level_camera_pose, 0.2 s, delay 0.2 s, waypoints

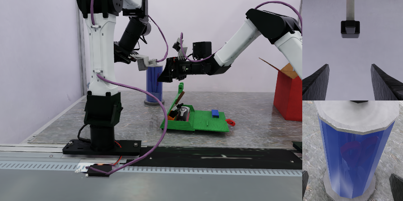R 62 167 1009, -82 11 55, 56 0 83, 86. L -165 92 856, -49 86 13, -25 1 -97, 43. Camera 300, 0 26 96, 100 0 0
R515542502418511555556500583086 L459523464451586513475501403043

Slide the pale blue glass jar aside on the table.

R513544504418512556556499583086 L459523464452587513475501403044
